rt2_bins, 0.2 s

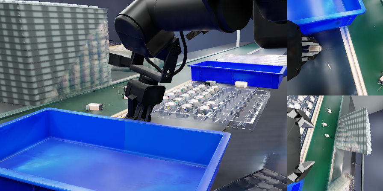R 361 -330 214, 79 21 -57, 25 -97 0, 107. L 246 345 24, 24 8 -97, -22 -97 -13, 25. Camera -95 973 264, 44 -87 -21, -89 -45 0

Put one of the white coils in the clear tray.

0 128 128 128 128 128 128 0 125 116 144 126 127 118 255
